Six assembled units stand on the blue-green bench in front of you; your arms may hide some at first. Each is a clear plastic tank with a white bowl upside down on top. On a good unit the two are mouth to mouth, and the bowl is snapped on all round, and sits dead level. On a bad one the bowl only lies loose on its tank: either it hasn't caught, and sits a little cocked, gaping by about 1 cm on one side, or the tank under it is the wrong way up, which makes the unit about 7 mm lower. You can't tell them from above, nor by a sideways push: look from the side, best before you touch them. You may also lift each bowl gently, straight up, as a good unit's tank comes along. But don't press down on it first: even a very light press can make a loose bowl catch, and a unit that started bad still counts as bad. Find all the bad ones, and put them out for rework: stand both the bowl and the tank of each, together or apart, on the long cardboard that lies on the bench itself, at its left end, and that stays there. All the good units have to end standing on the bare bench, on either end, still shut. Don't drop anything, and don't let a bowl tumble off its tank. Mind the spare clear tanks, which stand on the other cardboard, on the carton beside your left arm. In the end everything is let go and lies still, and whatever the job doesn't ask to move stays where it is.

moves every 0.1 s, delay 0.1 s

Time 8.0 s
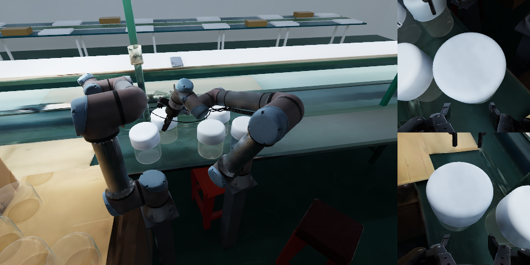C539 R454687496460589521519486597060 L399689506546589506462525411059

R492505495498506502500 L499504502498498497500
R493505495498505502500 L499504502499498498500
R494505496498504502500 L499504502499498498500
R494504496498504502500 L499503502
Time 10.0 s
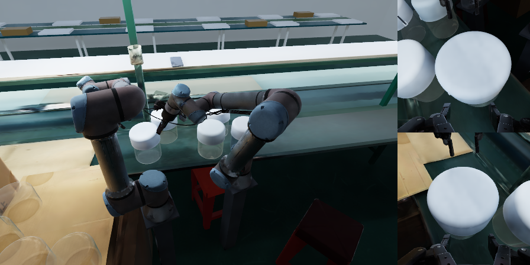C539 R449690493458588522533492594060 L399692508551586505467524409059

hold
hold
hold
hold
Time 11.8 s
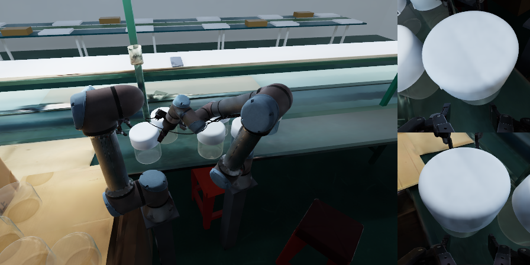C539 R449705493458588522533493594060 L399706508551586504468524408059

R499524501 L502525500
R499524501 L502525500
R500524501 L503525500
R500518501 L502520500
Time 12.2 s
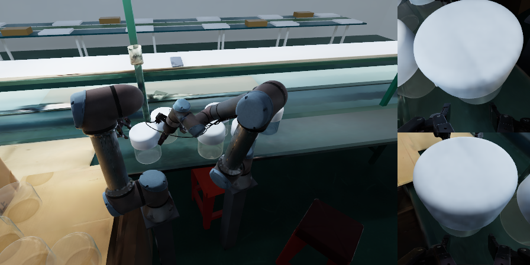C539 R448711493458588522533493594060 L399712508551586504468524408059

R499519501 L503520500
R498518501 L504520500
R497519501 L504520499
R497519501 L505520499
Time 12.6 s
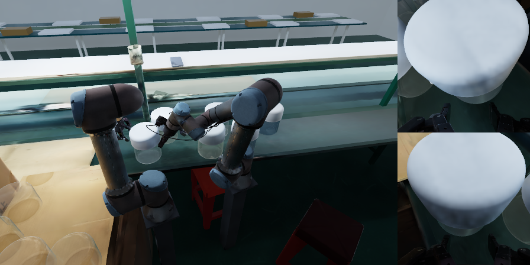C539 R448716493458588522533493594060 L399717508551586504468524408059

R497519501 L504519499
R497517501 L504518499
R497516501 L504517499
R497514501 L504515499
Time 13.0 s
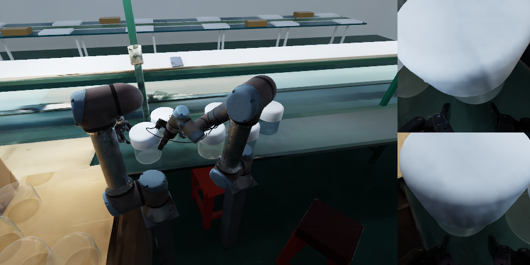C539 R448720494458588522533493594060 L400721508551586504468524408059

R498513501 L504514499
R498512501 L503513499
R499509501 L503510499
R498507501 L503509499
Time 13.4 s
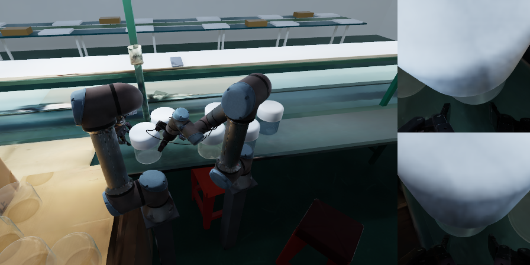C539 R447724494458588522533493594060 L401724508551586504468524408059

R497506501 L504507499
R497506501 L504507499
R497506501 L505507499
R497506501 L504507499
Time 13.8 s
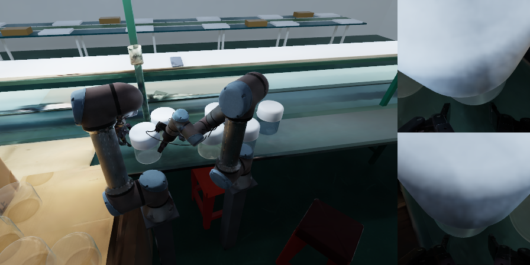C539 R446725494458588522533493594060 L401726508551586504468524408059

R497505501 L504506499
R497505501 L504506499
R497504501 L504505499
R498503501 L503504499
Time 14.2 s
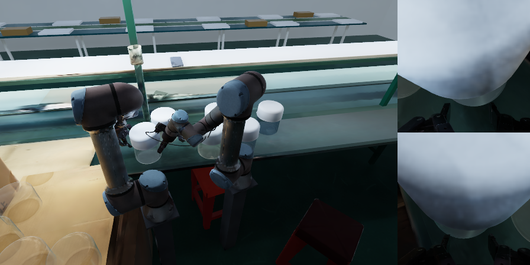C539 R446727494458588522533493594060 L402727507551586504468524408059

R495499502 L506500498
R492495504 L509497497
R492494503 L508496497
R494496503 L507496498
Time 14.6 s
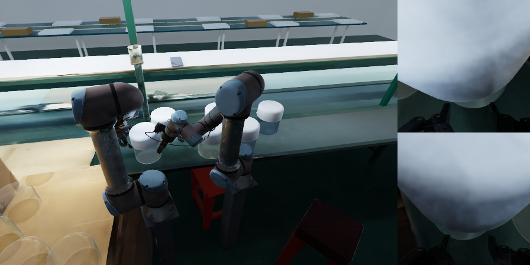C539 R445727494458588522533493594060 L403728507551586504468523408059

R496497502 L504497499
R497498501 L503499499
R498499501 L502499500
hold
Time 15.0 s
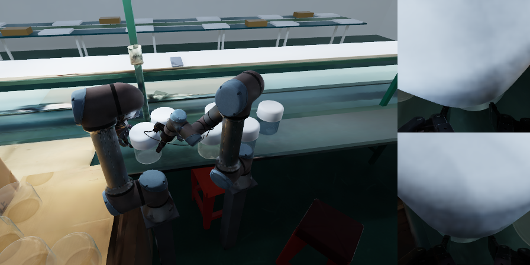C539 R444726495458588522533493594060 L404727507551586504468523408059

hold
R499499501 L501499500
R499498501 L502499499
R499498501 L502499499
R499498501 L502499499
R500500500 L500500500
L500500500
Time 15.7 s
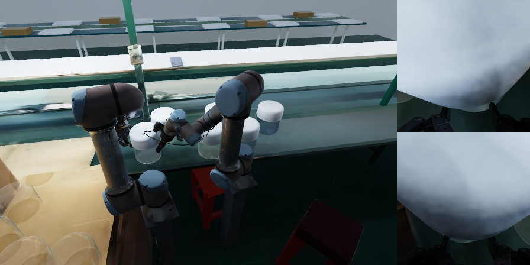C539 R444726495458588521533493594061 L405727507551586505468524408060

L499500501
hold
L499500500
R499499501 L500500500
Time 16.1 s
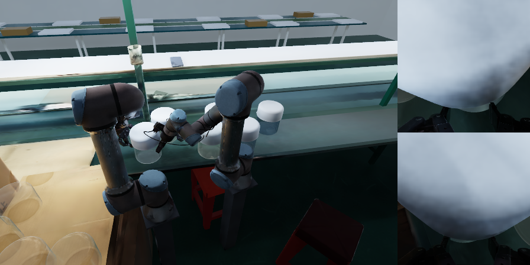C539 R444726495458588522533493594061 L405726507551586505468524408060

hold
hold
hold
hold
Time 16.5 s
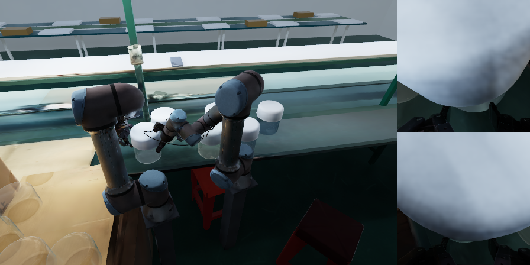C539 R444726495458588522533493594061 L405726507551586505468524408060

hold
hold
hold
L500500499
R499498502 L501500499
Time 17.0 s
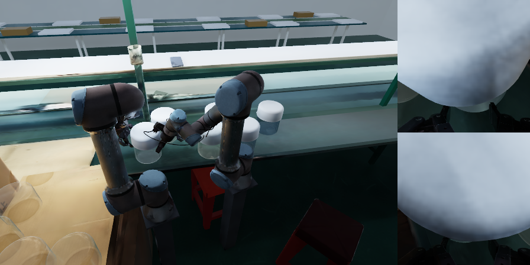C539 R444726495458588522533493594061 L405726507551586505468524408060

R499495502 L501496499
R499491502 L501492499
R494483503500499500500 L495484499500499500500
R489475505500498500500 L490477500500498500500
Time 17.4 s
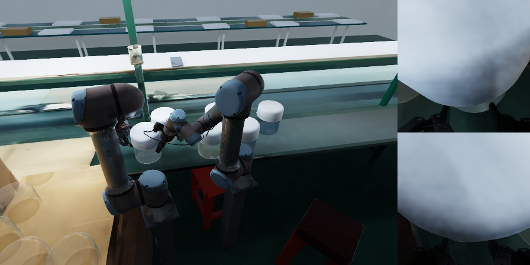C539 R444726495459589521533493594061 L405726507551586505468524408060

R489477505 L490480500
R491481504 L492486499
R494487503 L495492499
R496492502 L497496498
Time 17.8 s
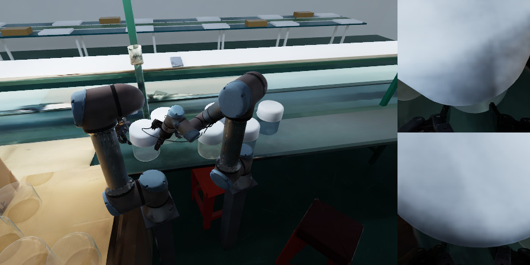C539 R442722495459589520532493595061 L403721507551586506469524408060

R497494502 L498498498
R498495502 L499499498
R498496502
R498496502
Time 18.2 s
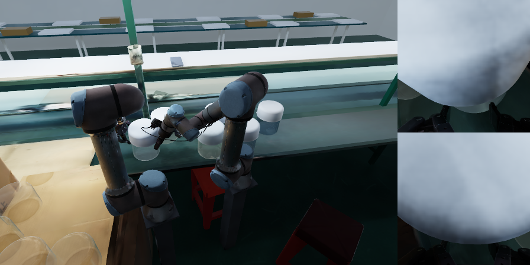C539 R441721495459589520531493595061 L402720507551586506469524408060

R498496502
R498496502
R498496502
R498496502
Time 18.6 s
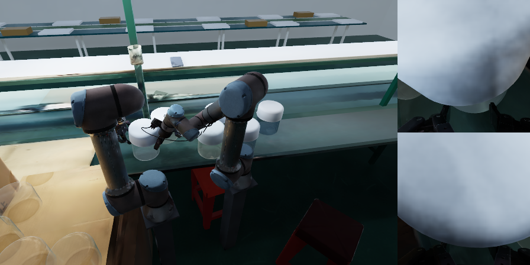C539 R441721495459589520531493595061 L402720507551586506469524408060

R498496502
R493494503501499501500 L494499499
R487493505 L488497499499498500500
R482491506501497501500 L483496499
R479491507501497501500 L479495499499497499500
R477490507501496501500 L478495499499497499500
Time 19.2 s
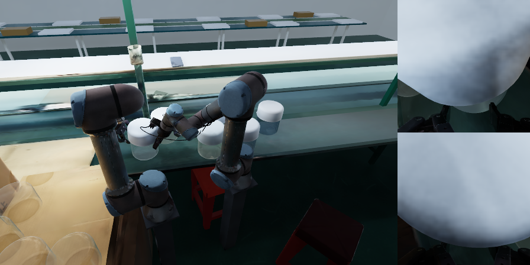C539 R439720496459589520530493595061 L400719507550586507470524408060

R478490506501497501500 L479495498499497499500
R477492506501497501500 L479497499499497499500
R477493506500497501500 L478498499499497499500
R476495506500497501500 L477499499499497500500
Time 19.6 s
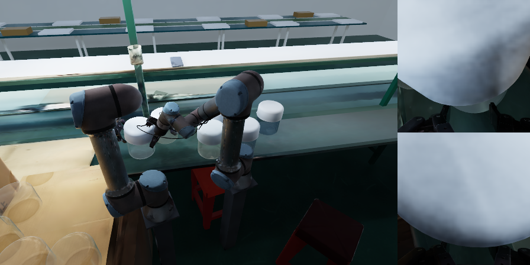C539 R434718497458589519528493596061 L395718507550586508473524407060

R475495506500497501500 L476500498499497500500
R474496506501497501500 L475500498
R474496506501497501500 L475500498499497499500
R474496506 L475501498
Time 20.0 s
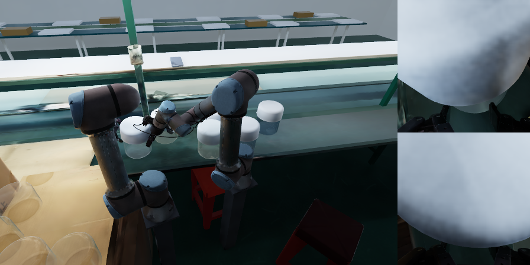C539 R429718498457589518525493596061 L389717508550586509475524406060

R474496506501498501500 L475501498499497499500
R480496505 L481501499
R480496505501498501500 L481501499
R479496505 L481502499499498500500
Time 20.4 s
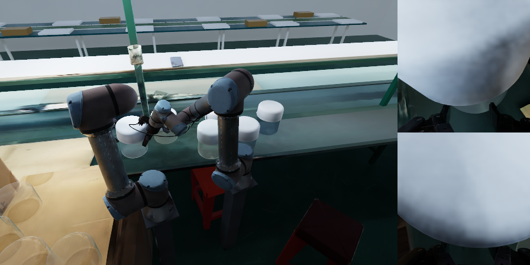C539 R423718499457589517523493597061 L383717508550586510477524406060

R478497506500498501500 L479502498
R476497506500497501500 L477502498499498500500
R475497506 L476502498499497499500
R474497506500497501500 L476502498499497499500
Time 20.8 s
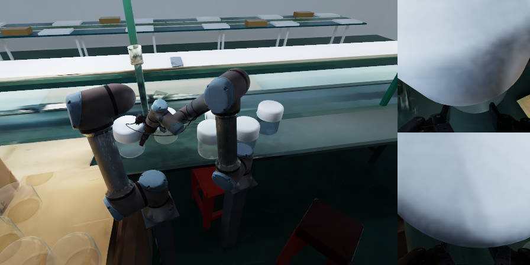C539 R418717500456589516522493597061 L378717508549586511479524405060

R474497506 L475502498499497499500
R474497506501497501500 L475502498
R479497505 L481502498
R479497505 L481502498499498499500
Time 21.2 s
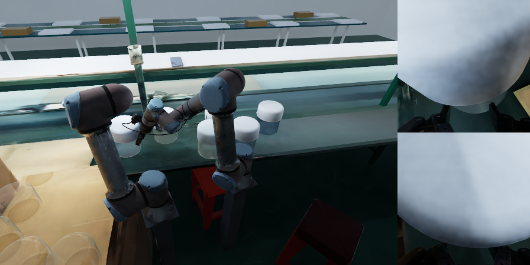C539 R413717501456589515520493598061 L373716508549586512481524405060

R479497505 L481502498
R477497505501498501500 L479502498499498499500
R476497505 L477502498
R475497506500498501500 L476503498499497499500
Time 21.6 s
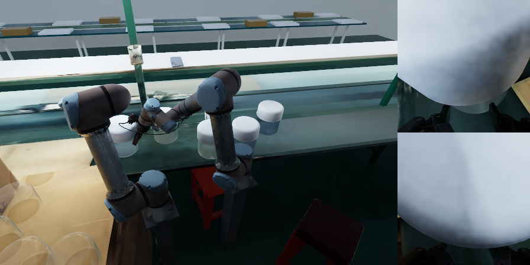C539 R408717502456588515518493598061 L368716508549586513482524405060

R474497506500497501500 L476503498
R474497506500497501500 L476503498
R474497506500497501500 L476502498499497499500
R479497505 L481502498
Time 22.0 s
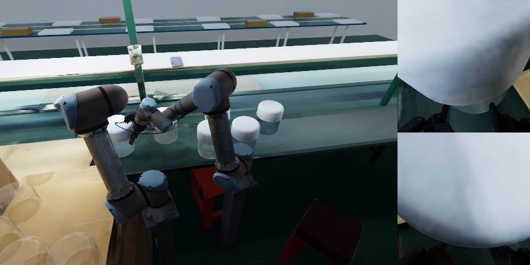C539 R402718503455588514516493598061 L362716508549586514484524404060

R479497505 L481502498
R479497505501498502500 L481502498499498500500
R477497505 L479503498
R476497505501497502500 L478503498499498500500
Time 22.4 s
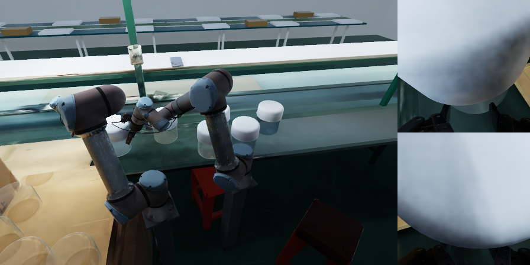C539 R397718504455588513514493599061 L357716509549586515486524404060

R474496505501497501500 L477503498499498499500
R474496505501497501500 L476503498500497499500
R474497505 L476502498
R474497506500498501500 L476502498
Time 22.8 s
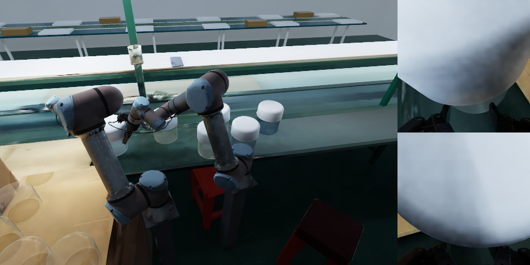C539 R392718505454588512512493599061 L351716509548586516488524404060

R479497505 L482502498
R479497505500498501500 L482502498499498499500
R479497505 L481503498
R477496505501497501500 L480503498499497499500
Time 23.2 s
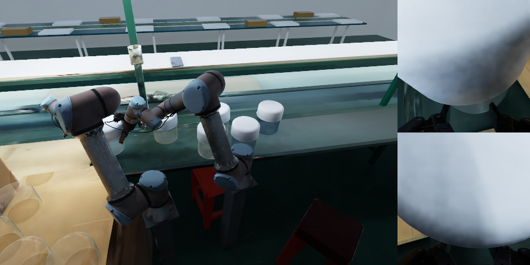C539 R387718506454588511511493599061 L346716509548586517490525404060

R475496505501497501500 L478503498499497499500
R474496505501497501500 L477503498499497499500
R474497505501497501500 L476503498499497499500
R474497506 L476503498
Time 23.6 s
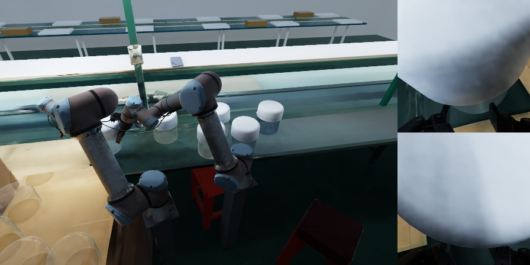C539 R381718507454588511508492599061 L341716509548586518492525403060

R474497506500498501500 L476503498
R479497505 L482503498
R479497505500498501500 L482503498499498499500
R479497505 L481503498
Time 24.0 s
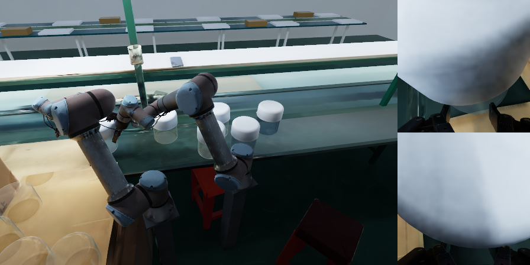C539 R376718508454588510507493600061 L335716509547586519493525403060

R477497505501497502500 L480503498499497499500
R475496505501497502500 L478503497499497499500
R474496505501497502500 L477503497499497499500
R474496505500497501500 L477503497499497499500
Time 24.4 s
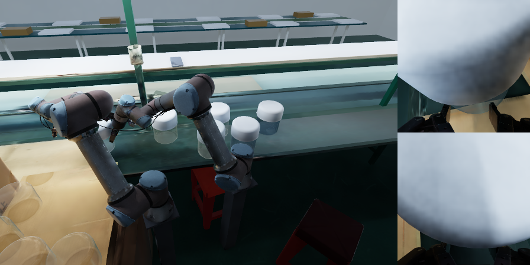C539 R371718509453588509505492600061 L330716509547586520495525403060

R474497505 L477503498499497499500
R474497505500497501500 L477503498499497499500
R479497504 L482503498
R480497504 L483503497
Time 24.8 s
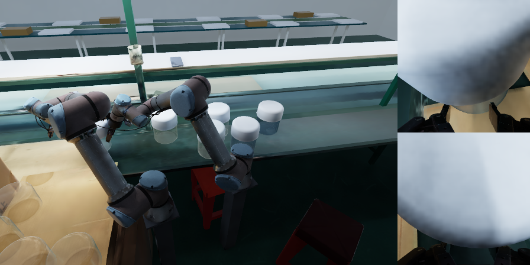C539 R365718509453588508502493600061 L325716509546586521498525403060

R481497504501498501500 L484503496499498499500
R481497503501498501500 L484503496
R482497503501497501500 L485503496499498499500
R483496503 L486503496
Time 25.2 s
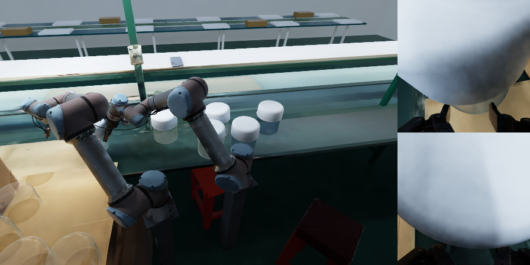C539 R361718510453588507501492600061 L320716509546586522499525403060

R484496503 L487503496499498499500
R485496503500498501500 L488503496
R486496503 L489504496499498499500
R487497503 L490504496
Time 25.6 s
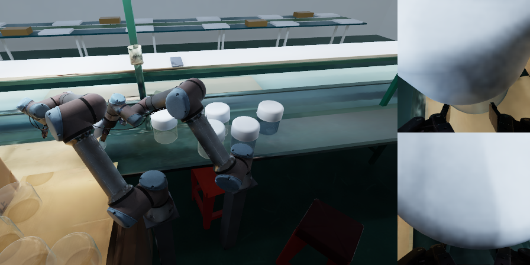C539 R357718510453588506499492600061 L317716509546586522501525403060

R488497503500498501500 L492504496499498498500
R489497503 L493504497
R490496502 L494503497
R491496502 L495503497
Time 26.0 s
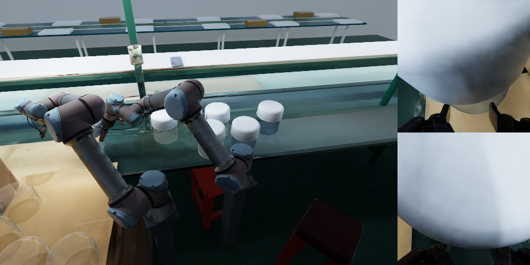C539 R355718511453588505497493600061 L314716509545586523502524403060

R492496502 L495503497499499499500
R493496502 L496503497
R493496502500499502500 L496503497
R493496502 L497504497
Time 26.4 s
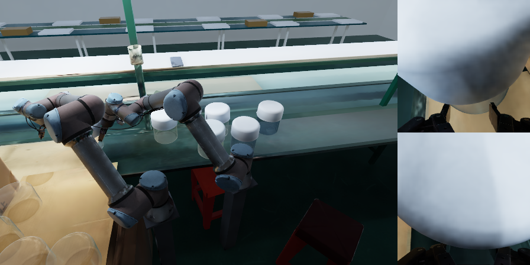C539 R354718511453588505497493600061 L313716509545586523503525403060

R493497502 L497504497499499499500
R494497502 L497504497
R494496503501499501500 L497503497
R494496503 L497503497
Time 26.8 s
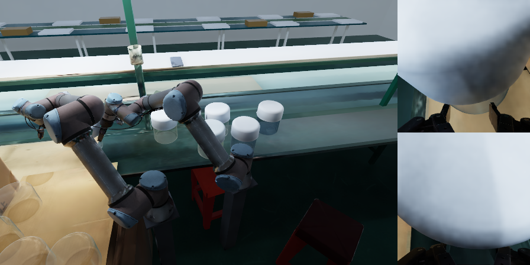C539 R352718511452588504496493600061 L312716508545586523503524403060

R494496502 L497503497
R494496502 L497504497499499499500
R494496502 L497504497
R494496502 L497504497
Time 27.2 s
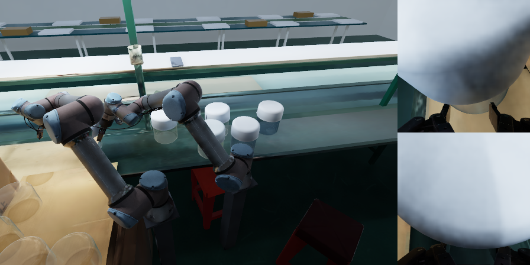C539 R351718511452588505496492600061 L311716508545586524504524403060

R495496502 L498504498
R496496502 L499503498
R496497502 L500503498
R497497502 L500503498
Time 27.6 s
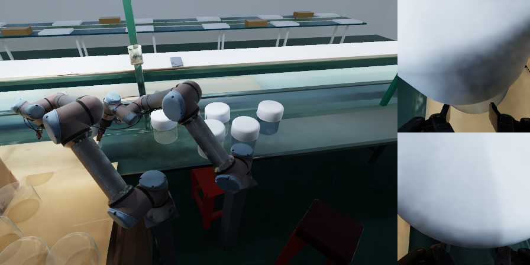C539 R351718511452588505496492600061 L310716508545586524504524403060

R497497501 L501503497
R498497501 L501504497
R498496501 L501504497
R498496502 L501504497
R498496502 L501504498
R492496502500498501500 L496504496499498498500
R486496503500497501500 L490504495499497498500
R481497503500495501500 L485504494499496498500
R477497503500495501500 L481504493500495498500
R475497503500495502500 L479504493500495499500
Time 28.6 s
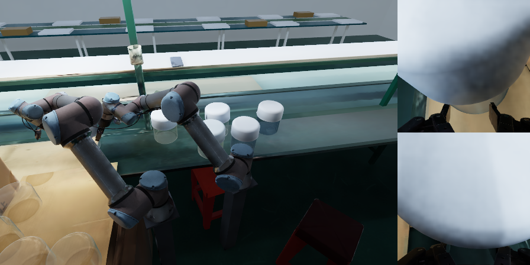C539 R348718512452588503493493599061 L308716508544586525506524403060

R474497502500495502500 L478504493500495499500
R473497502501495502500 L478503493499495499500
R474497502501495501500 L479503493499495499500
R475497502501495501500 L480503492499495499500
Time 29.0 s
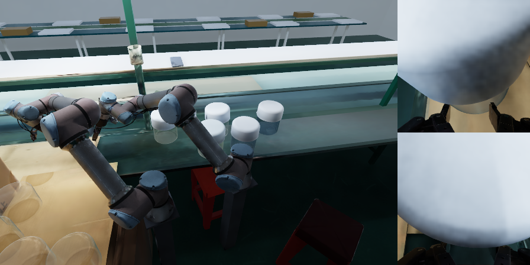C539 R342718512452588501489493599061 L302717507543586527510525404060

R477497502500495501500 L482504492499495499500
R479497501500495501500 L484504492499495498500
R481497501500495501500 L486504493499496498500
R482496501500496501500 L487504493499496498500
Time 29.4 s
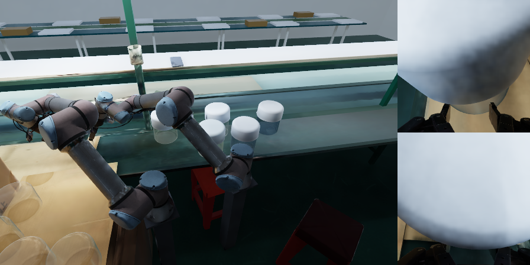C539 R337718513452588500485492599061 L297717505542586528514524404060

R484496501500496501500 L488504494500497498500
R485496501500497501500 L490504494500497499500
R486497501500497502500 L491504495500497499500
R487497500500497502500 L492504495499497499500
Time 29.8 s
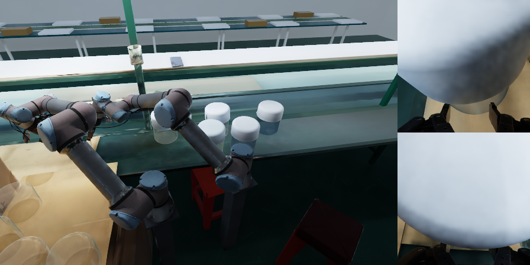C539 R334718513452588498482493598061 L294717504542586530517524405060

R488496500500497502500 L493504496
R489496500 L494504496
R490496500 L495504496499498499500
R491496500 L495504496
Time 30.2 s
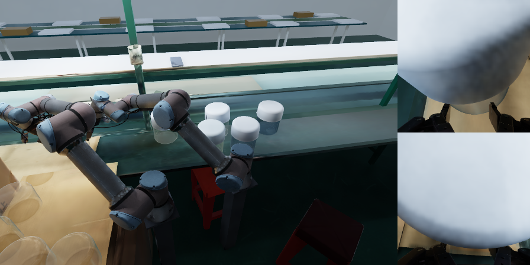C539 R331718513451587497480493598061 L292717503541586530519525405060

R492496500501498501500 L496504496
R492496500 L496504497500498498500
R493496500 L497504497
R493497500 L498504497
